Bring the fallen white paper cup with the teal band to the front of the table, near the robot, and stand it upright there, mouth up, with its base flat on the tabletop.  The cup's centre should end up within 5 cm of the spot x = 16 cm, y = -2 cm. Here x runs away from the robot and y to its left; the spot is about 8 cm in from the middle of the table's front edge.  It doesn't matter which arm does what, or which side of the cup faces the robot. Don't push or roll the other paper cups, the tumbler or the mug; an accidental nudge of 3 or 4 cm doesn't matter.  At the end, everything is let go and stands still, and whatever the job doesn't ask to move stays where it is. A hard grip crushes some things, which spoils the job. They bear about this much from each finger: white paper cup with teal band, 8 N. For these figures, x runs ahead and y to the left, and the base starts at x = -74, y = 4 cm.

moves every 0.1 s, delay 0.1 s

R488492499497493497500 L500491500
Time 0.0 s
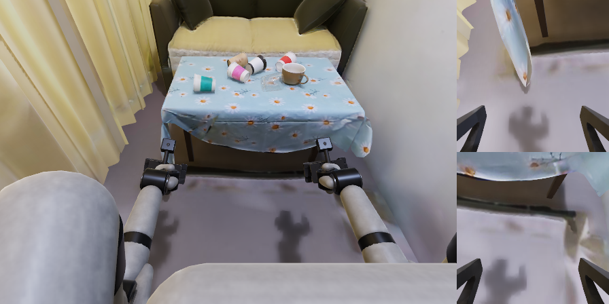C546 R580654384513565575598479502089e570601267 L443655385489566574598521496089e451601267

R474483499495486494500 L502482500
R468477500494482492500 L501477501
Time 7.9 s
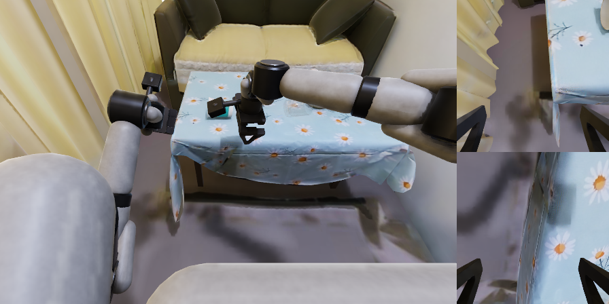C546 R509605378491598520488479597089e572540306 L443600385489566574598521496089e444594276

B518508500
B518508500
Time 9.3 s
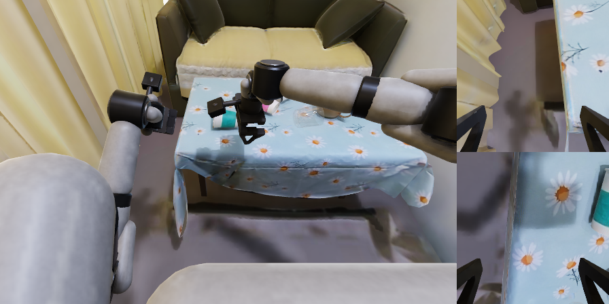C546 R509605378491598520488479597089e572540306 L443600385489566574598521496089e444594276

B518507500
B518508500
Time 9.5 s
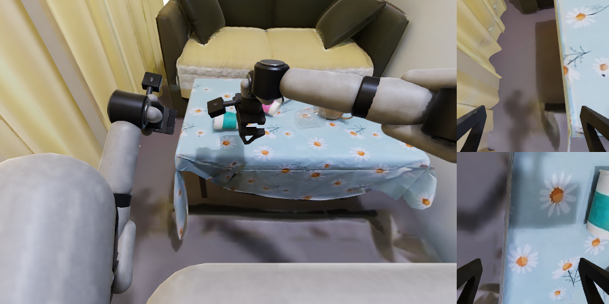C546 R509605378491598520488479597089e572540306 L443600385489566574598521496089e444594276

B518508500
B518508500
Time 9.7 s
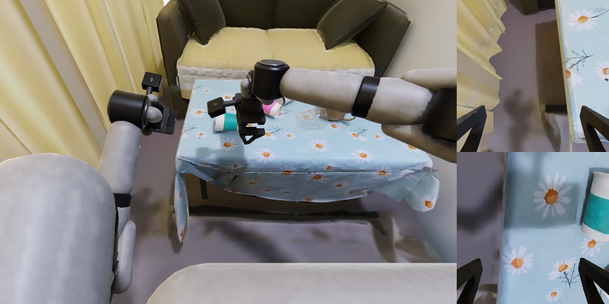C546 R509605378491598520488479597089e572540306 L443600385489566574598521496089e444594276

B518508500
B518508500
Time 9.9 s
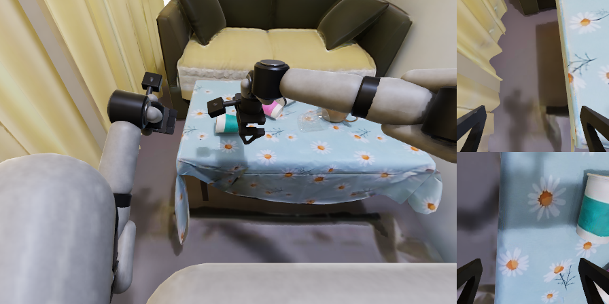C546 R509605378491598520488479597089e572540306 L443600385489566574598521496089e444594276

B518508500
B518507500
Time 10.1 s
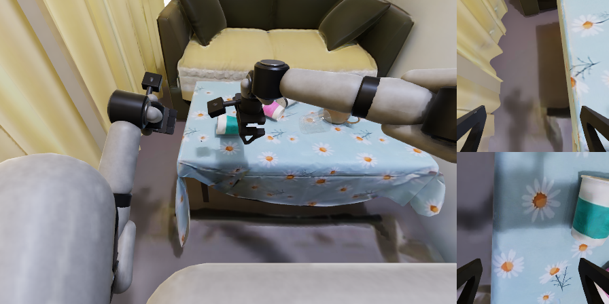C546 R509605378491598520488479597089e572540306 L443600385489566574598521496089e444594276

B518507500
B518507500
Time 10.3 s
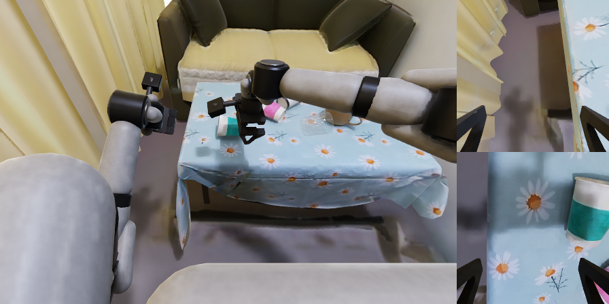C546 R509605378491598520488479597089e572540306 L443600385489566574598521496089e444594276

B518508500
B518508500
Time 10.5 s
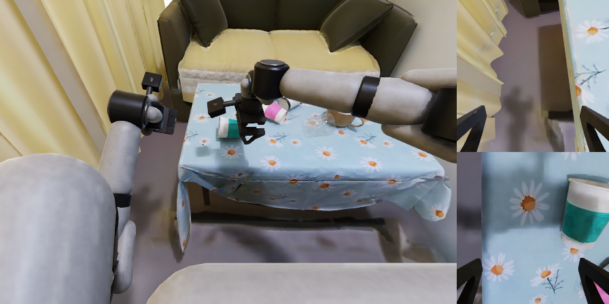C546 R509605378491598520488479597089e572540306 L443600385489566574598521496089e444594276

B518508500
B518508500
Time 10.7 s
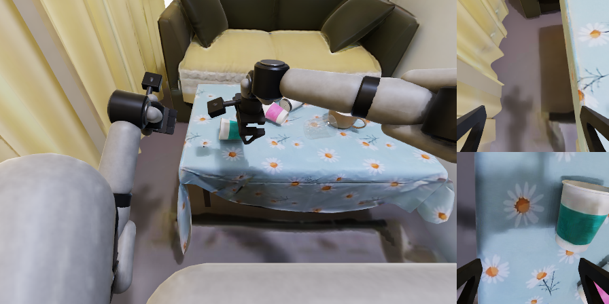C546 R509605378491598520488479597089e572540306 L443600385489566574598521496089e444594276

B518507500
B518507500
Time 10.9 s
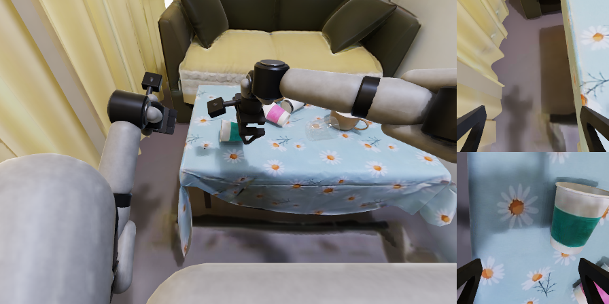C546 R509605378491598520488479597089e572540306 L443600385489566574598521496089e444594276

B518507500
B518508500
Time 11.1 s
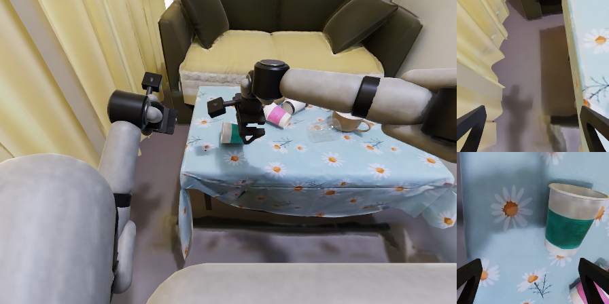C546 R509605378491598520488479597089e572540306 L443600385489566574598521496089e444594276

B518508500
B518508500
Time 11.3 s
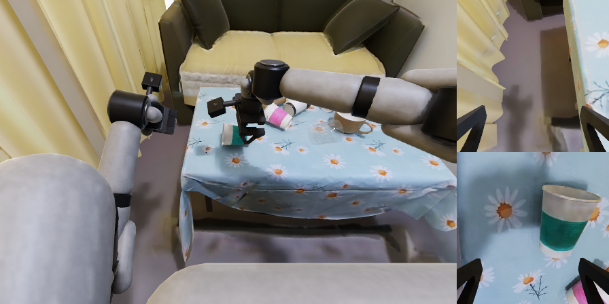C546 R509605378491598520488479597089e572540306 L443600385489566574598521496089e444594276

B518508500
B518507500
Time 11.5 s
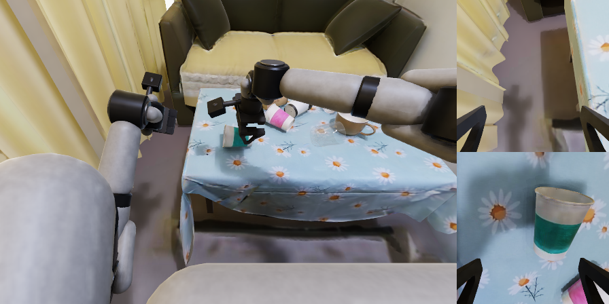C546 R509605378491598520488479597089e572540306 L443600385489566574598521496089e444594276

B518507500
B518507500
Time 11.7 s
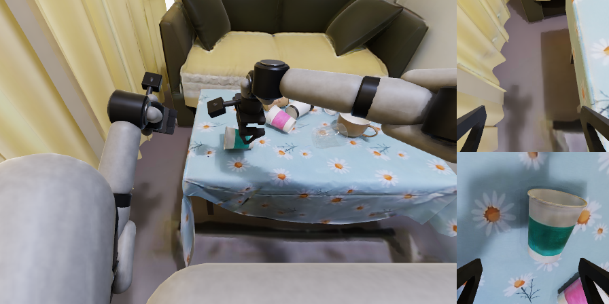C546 R509605378491598520488479597089e572540306 L443600385489566574598521496089e444594276

B518508500
B518508500
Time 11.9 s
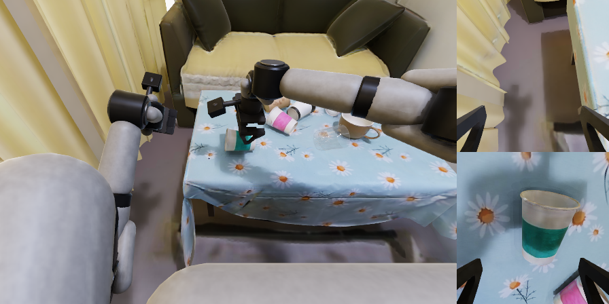C546 R509605378491598520488479597089e572540306 L443600385489566574598521496089e444594276

B518508500
B518508500
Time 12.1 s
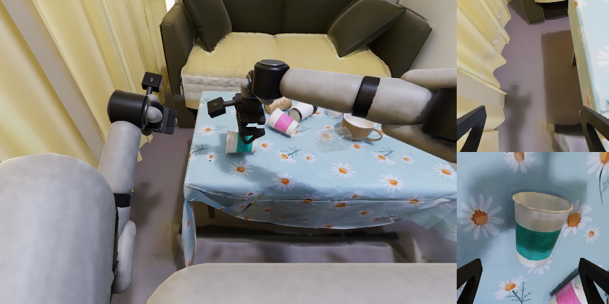C546 R509605378491598520488479597089e572540306 L443600385489566574598521496089e444594276

B518508500
B518507500
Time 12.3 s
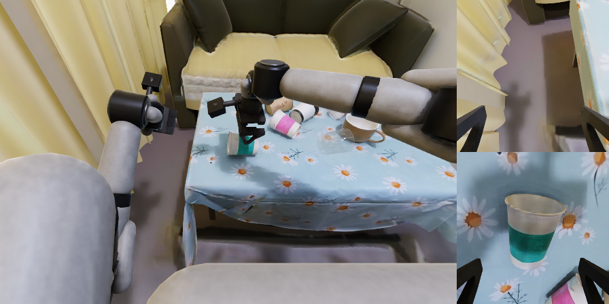C546 R509605378491598520488479597089e572540306 L443600385489566574598521496089e444594276

B514506500
B509504500
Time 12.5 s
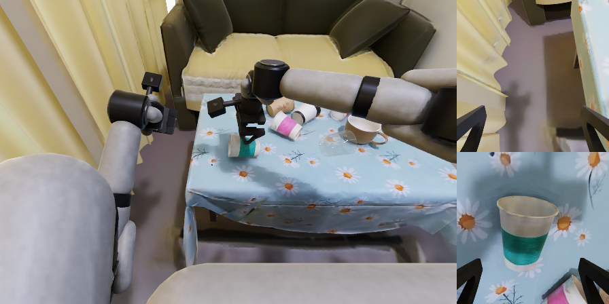C546 R509605378491598520488479597089e572540306 L443600385489566574598521496089e444594276

B505502500
hold
